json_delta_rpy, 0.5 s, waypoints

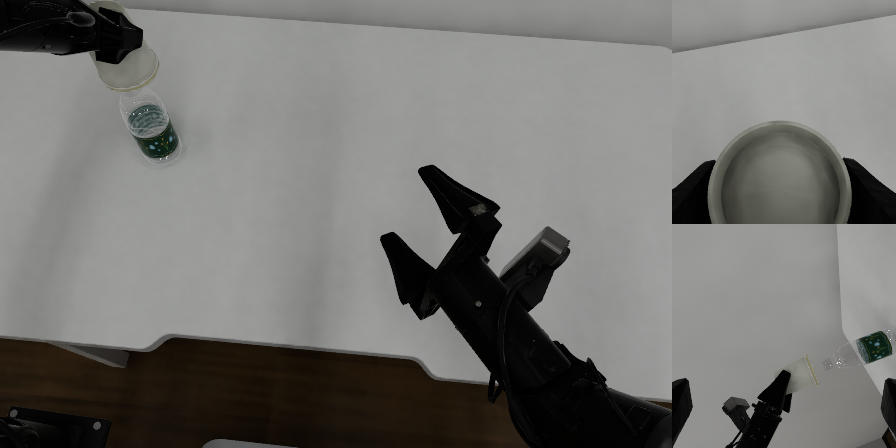R 255 -87 235, 80 59 -13, -31 22 -92, 95. L 438 257 264, 65 -14 -74, -21 -98 1, 58. Camera 36 -35 694, 40 4 -92, 9 -100 0

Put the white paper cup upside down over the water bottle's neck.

{"right": {"position": {"x": 0.0, "y": 0.0, "z": -0.3}, "grip": 1.00}, "left": {"position": {"x": 6.0, "y": 16.5, "z": -3.6}, "rotation": {"roll": 0.2, "pitch": 0.3, "yaw": -0.1}, "grip": 0.56}}
